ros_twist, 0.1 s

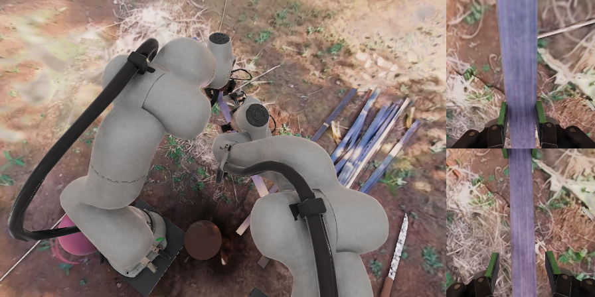R 533 233 170, 24 35 -90, 83 -56 0, 61. L 626 369 143, 0 0 -100, 83 -56 0, 37. Camera 95 -16 1087, 33 23 -92, 57 -82 0

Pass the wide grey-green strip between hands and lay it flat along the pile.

right_twist: {linear: {x: 0.022, y: 0.030, z: -0.053}, angular: {x: 0.00, y: 0.00, z: 0.00}}
right_gripper: {position: 0.060}
left_twist: {linear: {x: 0.000, y: 0.000, z: 0.000}, angular: {x: 0.00, y: 0.00, z: 0.00}}
left_gripper: {position: 0.000}
